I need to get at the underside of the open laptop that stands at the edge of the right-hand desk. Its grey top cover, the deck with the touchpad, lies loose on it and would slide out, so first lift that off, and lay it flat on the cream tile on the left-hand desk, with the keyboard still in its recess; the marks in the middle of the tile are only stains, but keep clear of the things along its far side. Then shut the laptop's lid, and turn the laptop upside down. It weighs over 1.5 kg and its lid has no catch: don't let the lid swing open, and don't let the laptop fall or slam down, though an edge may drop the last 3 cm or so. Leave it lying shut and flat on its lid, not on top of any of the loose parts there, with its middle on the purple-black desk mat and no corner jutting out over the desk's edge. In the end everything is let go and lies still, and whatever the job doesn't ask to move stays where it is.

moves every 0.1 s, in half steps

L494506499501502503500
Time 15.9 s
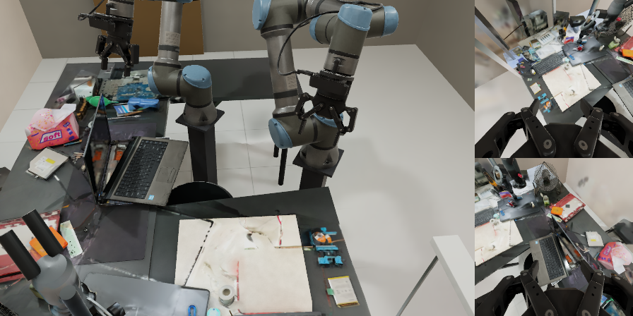C544 R402664513479589460411499546087 L550662431476588458412499548088

L472522497505510507500
L442546495511520514500
L410570497517530524500
L381588505523538534500
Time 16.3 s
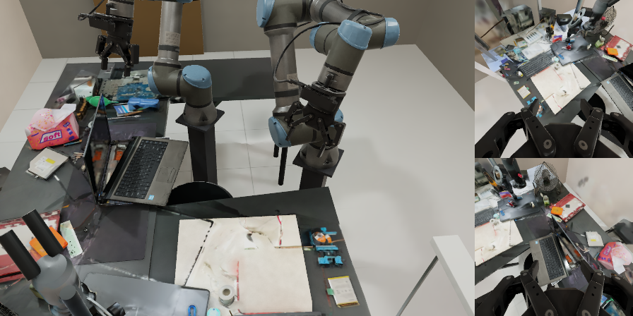C544 R402664513479589460411499546087 L539671430462587469420486559088

L356600519529544541500
L336606536532548547500
L324606557534546553500
L318600577538544557500
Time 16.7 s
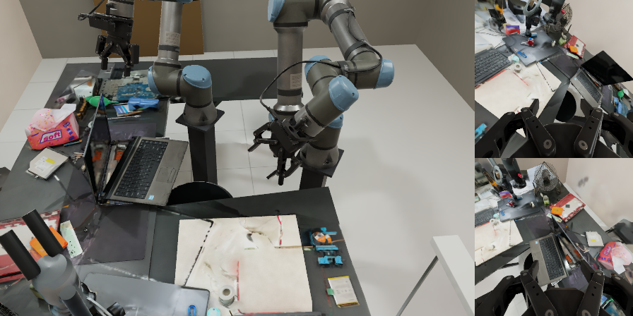C544 R402664513479589460411499546087 L509690438432573501450452572088

L318592594544540560500
L324584609545534561500
L337578620548524560500
L353574623550516556500
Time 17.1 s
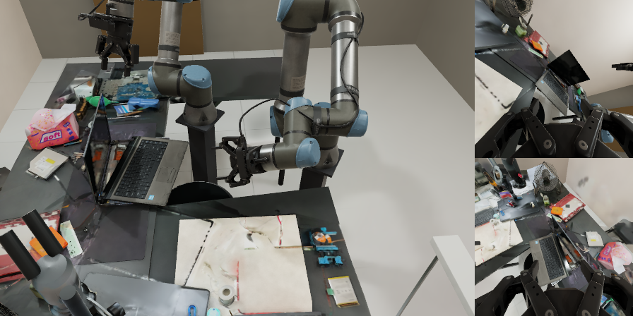C544 R402664513479589460411499546087 L481704455415543531484423562088

L372572621551506550500
L390576617551498541500
L408580613549490531500
L426588606547484522500
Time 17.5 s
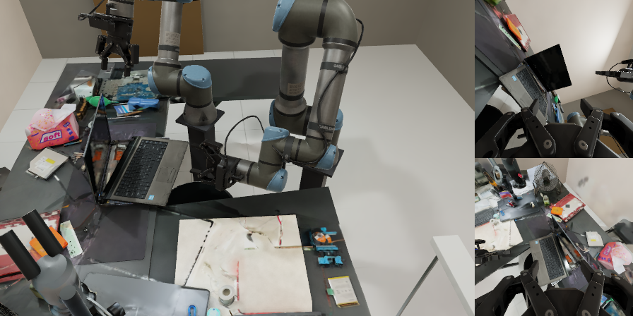C544 R402664513479589460411499546087 L458720479407503538510405531088

L445594600544480511500
L462600593537478503500
L477600585531480496500
L492598579525480490500
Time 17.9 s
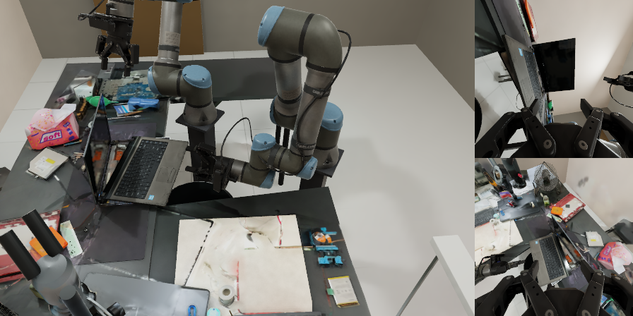C544 R402664513479589460411499546087 L451738496403494524509401509088

L502588568520484488500
L507574557513486487500
L510556543510490489500
L507534526506494492500
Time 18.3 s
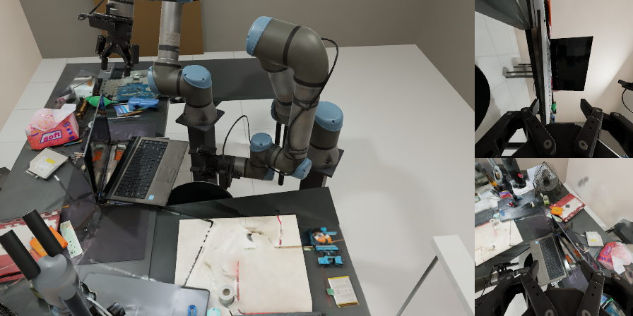C544 R402664513479589460411499546087 L452750506401499516501400501088

L504516511
L500504504
hold
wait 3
L493510501500500500492
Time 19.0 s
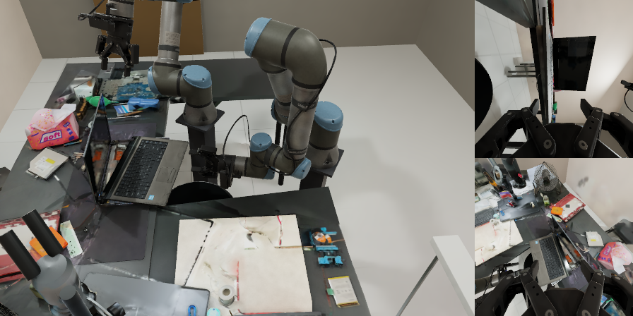C544 R402664513479589460411499546087 L452752507401500515500400500088

L487520503500500500492
L481524502500500500483
L480522504500500500491
L476518504500500500483
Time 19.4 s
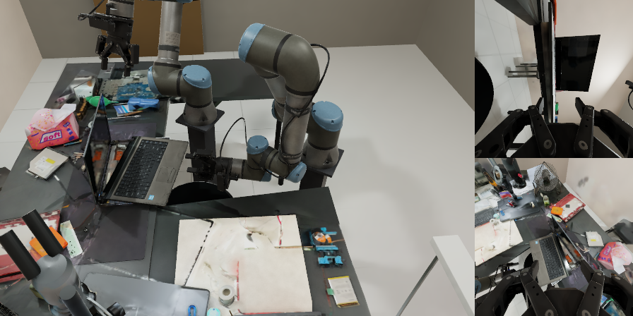C544 R402664513479589460411499546087 L449756507401500515500400500070

L476518504500500500492
L474514503500500500485
L473512504500500500492
L470508505500500500486
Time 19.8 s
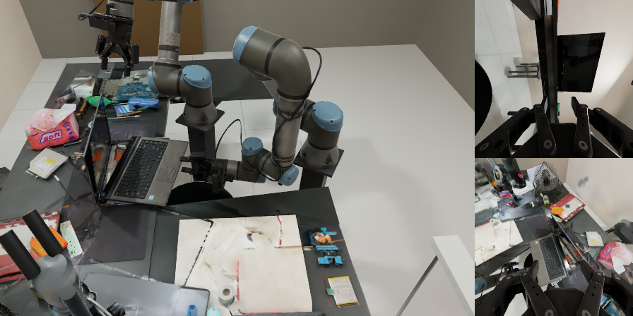C544 R402664513479589460411499546087 L445758508401500515500400500055

L470508505500500500493
L470506503500500500487
L469506504502500501494
L469502504502500501488
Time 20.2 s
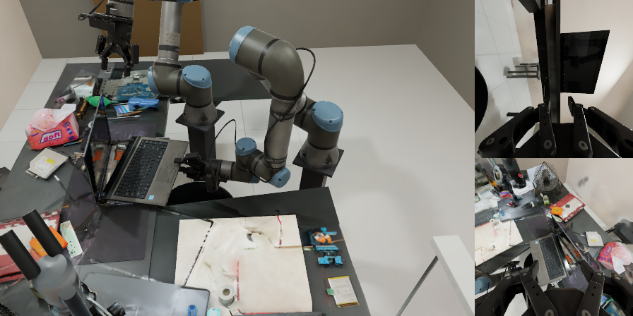C544 R402664513479589460411499546087 L439759509401500515500400500041

L470502505500500500493
L481500502500500500460
L493500501500500500464
L500500500500500500465
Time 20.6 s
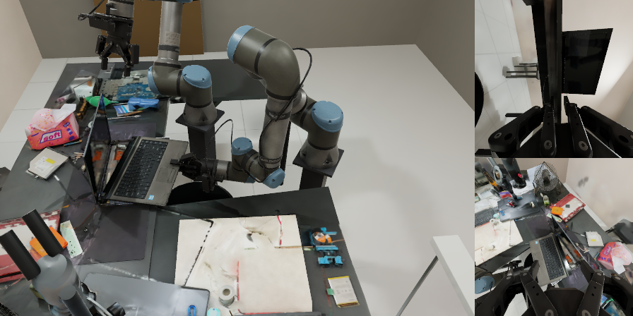C544 R402664513479589460411499546087 L436759509401500515500400500016

L500500500500500500477
L500500500500500500492
L500500500500500500492
L500500500500500500492
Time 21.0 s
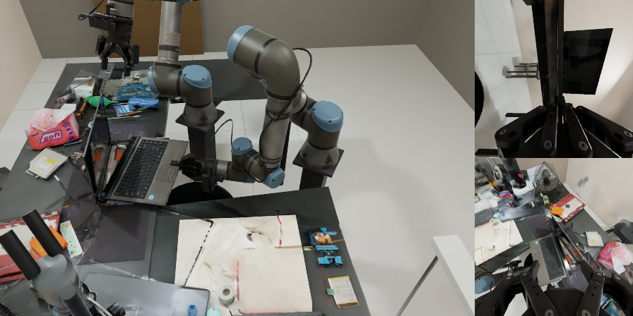C544 R402664513479589460411499546087 L436759509401500515500400500008

hold
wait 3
L505490498
L513480497
L517472497
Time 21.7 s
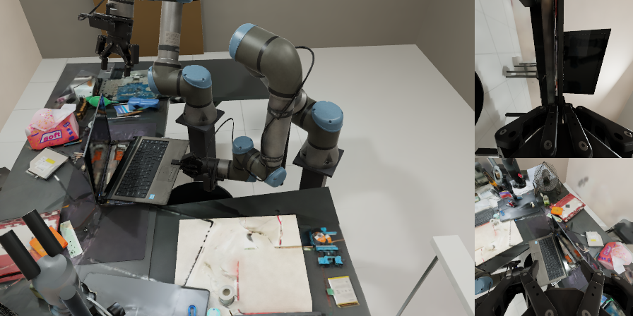C544 R402664513479589460411499546087 L437758509401500515500400500008

L517472497
L518472496
L518474496
L518474496
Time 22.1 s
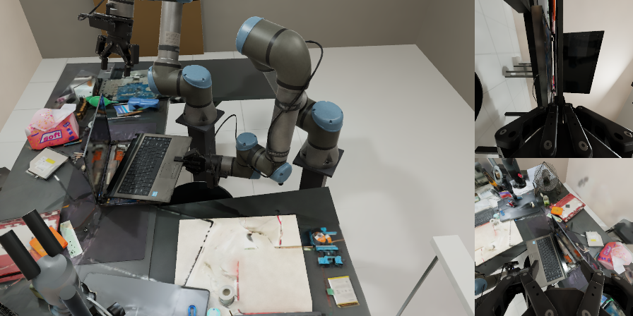C544 R402664513479589460411499546087 L441753509401500515500400499008

L517474497
L518472496
L518472496
L518472496
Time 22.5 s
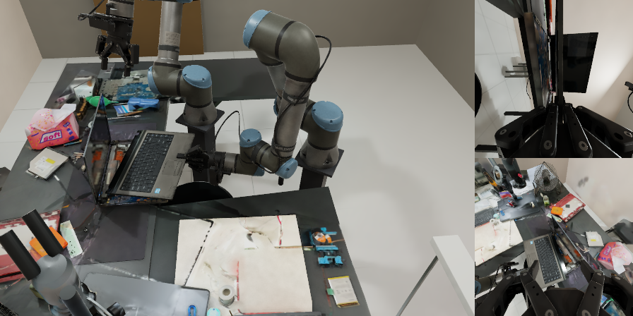C544 R402664513479589460411499546087 L444748508401500515500400499008

L517472497
L517472497
L518472496
L518474496
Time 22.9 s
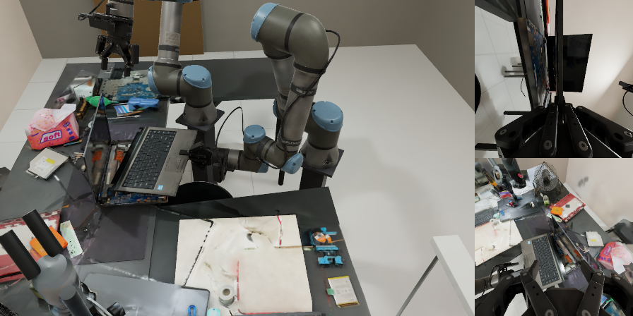C544 R402664513479589460411499546087 L447743508401500515500400499008

L518474496
L517474497
L518472496
L519472498
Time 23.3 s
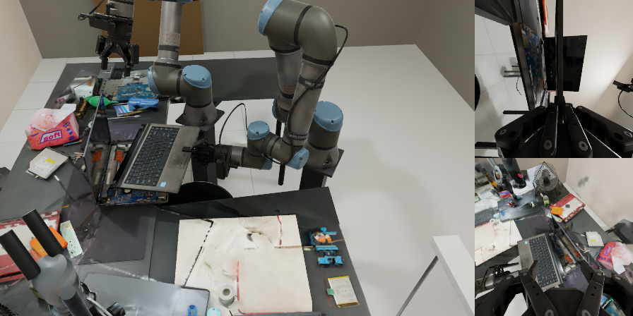C544 R402664513479589460411499546087 L450738507401500515500400499008

L520472496
L512484499
L504494497
hold
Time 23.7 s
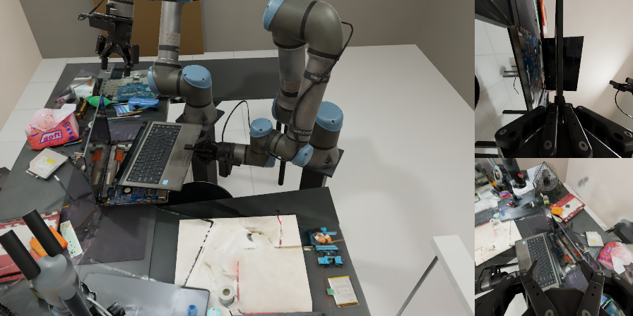C544 R402664513479589460411499546087 L452736507401500515500400500008

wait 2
L499498497
L496498489501496498492
L491498478503490499492
L487498464504484497492
L483498453506480496492
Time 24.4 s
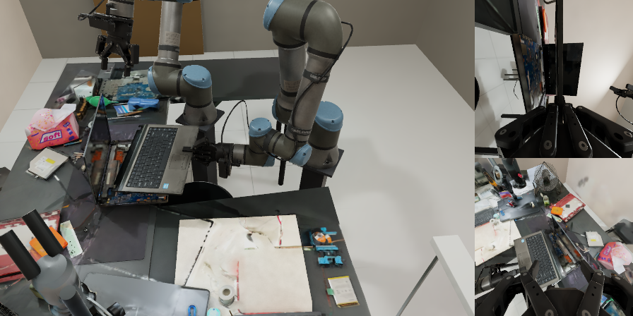C544 R402664513479589460411499546087 L450736502400501509499400498008

L481498444507476495492
L481496435509472496492
L483496427509470496492
L486498417510466494492
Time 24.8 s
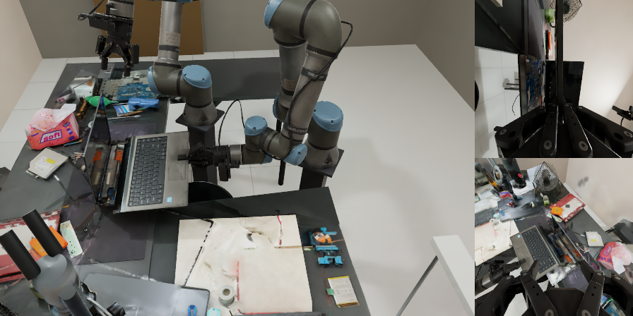C544 R402664513479589460411499546087 L447736490401504491496400492008

L490498412510462494492
L497498409511458492492
L502498407511456492492
L510498404509456491492
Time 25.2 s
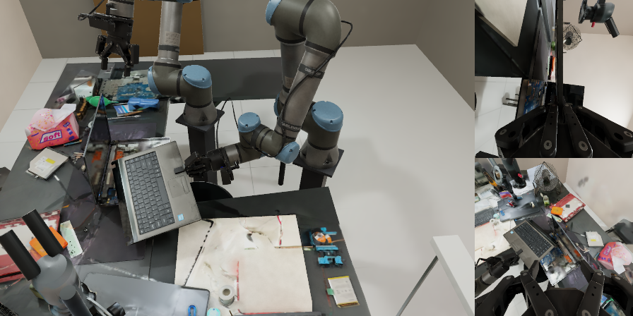C544 R402664513479589460411499546087 L447736475406510469494401485008

L518498406508454493492
L528494409508452493492
L536492415508450493492
L545488420506450492492
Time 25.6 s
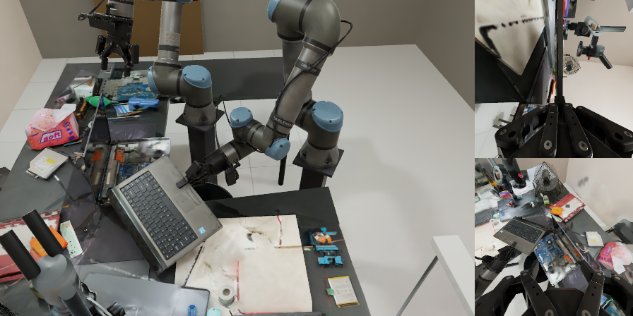C544 R402664513479589460411499546087 L452735456423518439495403477008

L553486426504450491492
L560482434502452492492
L567478442502452492492
L572474451499452493492
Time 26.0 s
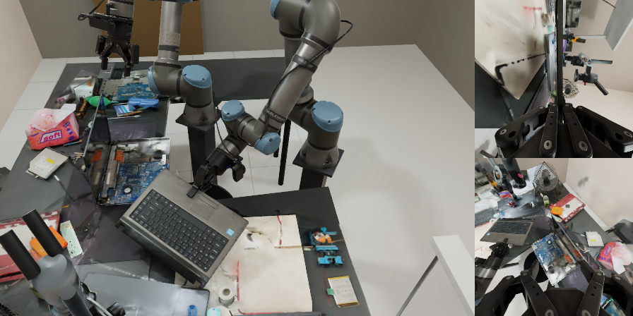C544 R402664513479589460411499546087 L464732445446523419497403474008

L573466461499454493492
L573464470496456494492
L574460477496458494492
L572460485495460493492
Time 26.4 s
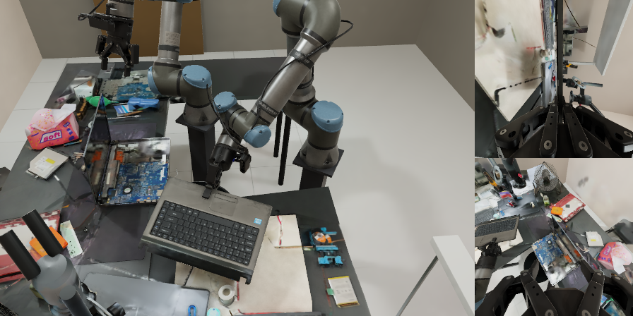C544 R402664513479589460411499546087 L477726439472523407500403476008

L572458491495462493492
L566456497494466495492
L560458501493470496492
L551460505493474496492
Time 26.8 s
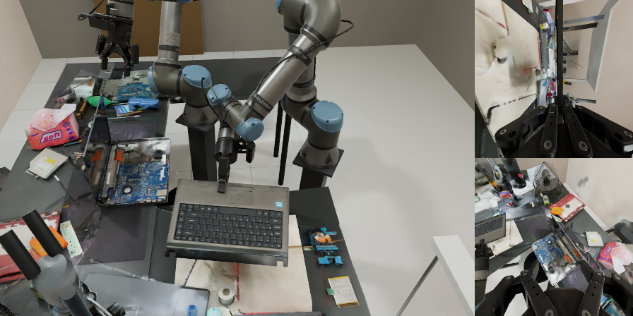C544 R402664513479589460411499546087 L489719438493520402501402480008

L544466506496478496492
L535470506496482496492
L527478505496488498492
L516486504497494501492
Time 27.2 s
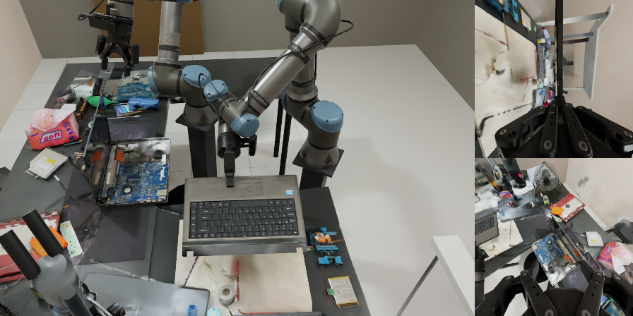C544 R402664513479589460411499546087 L495714439504518402501402482008

L508494502
L504498502
hold
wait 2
L503510499
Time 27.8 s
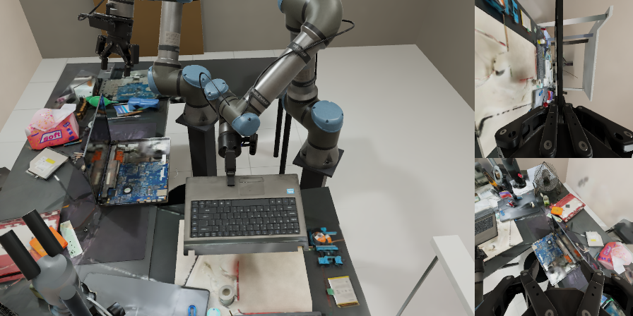C544 R402664513479589460411499546087 L496714440504518402501402482008

L501524498
L501534498
L499536497
L501534498
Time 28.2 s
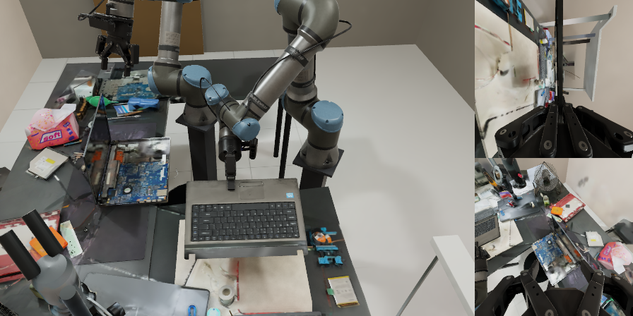C544 R402664513479589460411499546087 L496719439504518402501402482008

L501534498
L501534498
L501534498
L501534498
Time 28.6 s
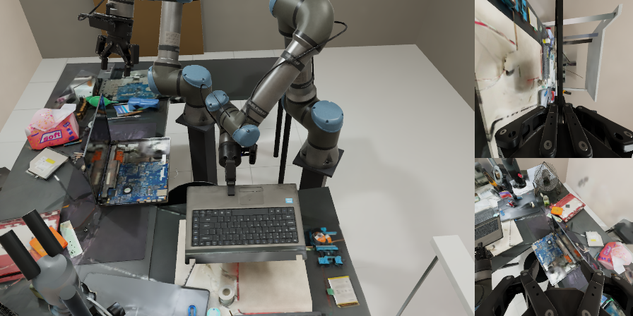C544 R402664513479589460411499546087 L496725439504518402501402482008

L501534498501500498492
L501534498
L501534498
L501534498503500499492
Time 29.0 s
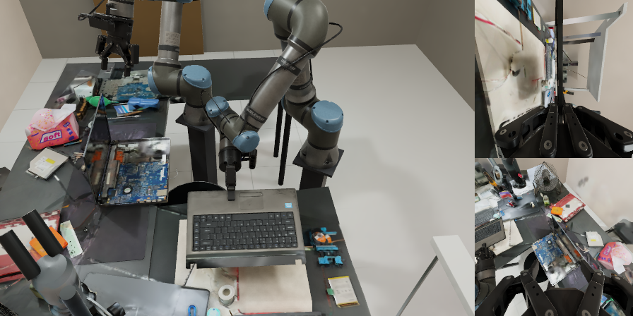C544 R402664513479589460411499546087 L496731439504518402501402482008

L502536496
L502534496
L501534498
L501534498
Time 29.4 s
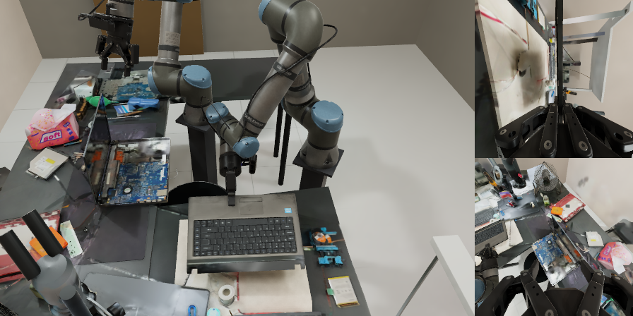C544 R402664513479589460411499546087 L496736439504519402501402481008

L501536498
L501534498
L501534498503500499492
L501534498
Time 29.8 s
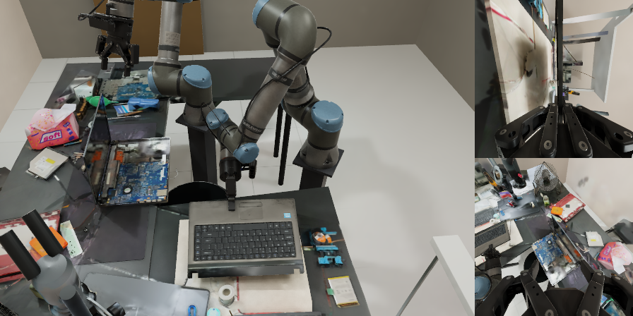C544 R402664513479589460411499546087 L496743438504519402501402481008

L501534498
L499534497
L501534498502498501492
L501532498
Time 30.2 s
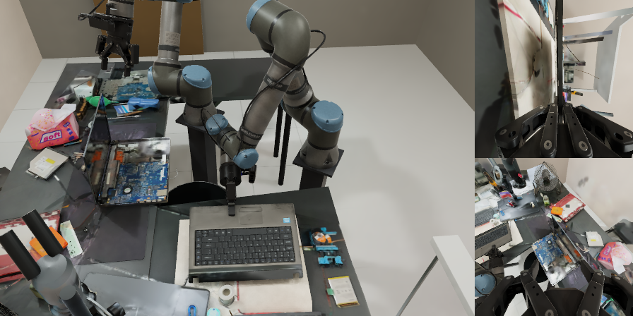C544 R402664513479589460411499546087 L496749438505520402501402480008

L500526500
L500518500509500500514
L502514501520500501509
L500510500526500502518
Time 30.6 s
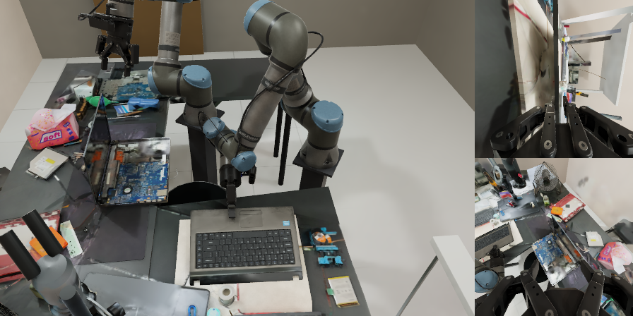C544 R402664513479589460411499546087 L496752438505528404501404472018

L499508497526500502507
L499508497524500501517
L500508496524500501509
L499512497524500501512
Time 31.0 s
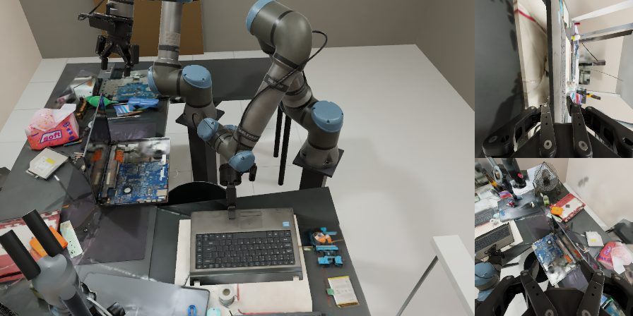C544 R402664513479589460411499546087 L496754438505543410502410457035

L499516497526500502500
L498520499526500502500
L500520500526500502500
L498512508515500501500
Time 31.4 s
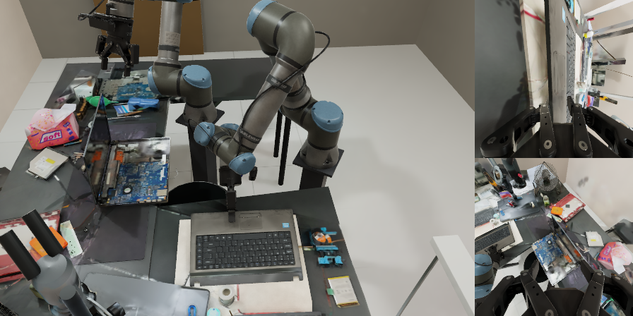C544 R402664513479589460411499546087 L496757438504557418502418443038

L499504515
L498500521
L501500521
L500500522
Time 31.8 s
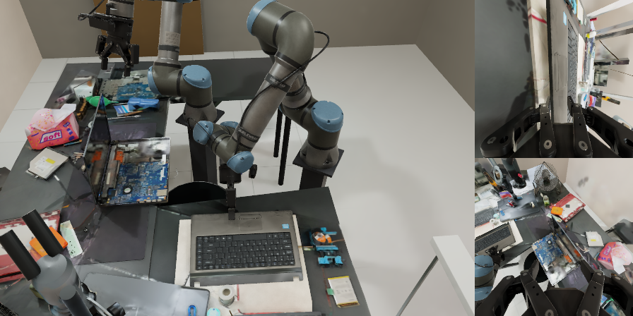C544 R402664513479589460411499546087 L496757441504558418503418442038

L500500522
L500500522
L500500522
L500500522
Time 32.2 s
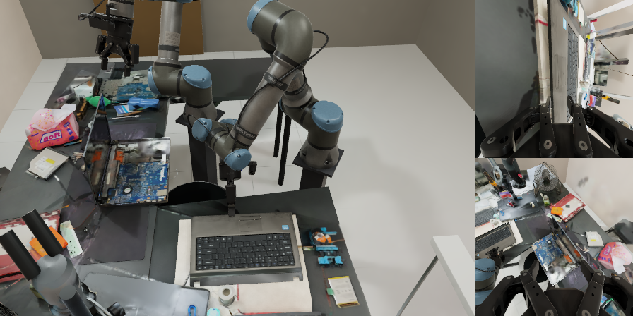C544 R402664513479589460411499546087 L495757445504558418503418443038

L500502522
L500502513
L500496513
L500490513
